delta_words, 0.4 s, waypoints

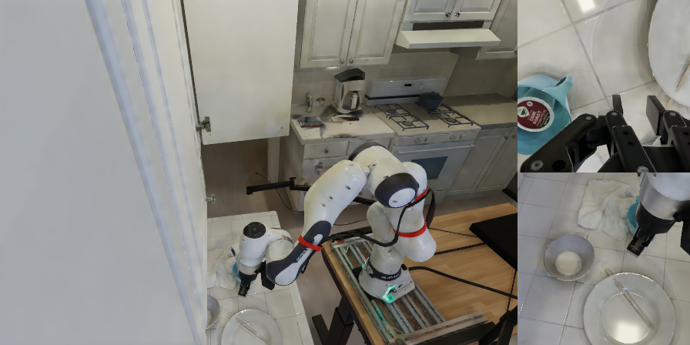R -53 990 574, -12 99 -1, -23 -4 -97, 30. Camera 1082, 0 60 80, 100 0 0

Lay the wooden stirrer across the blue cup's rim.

R right 11 down 16 near 62 tipaway 2 cw 15 tipright 3 close 3
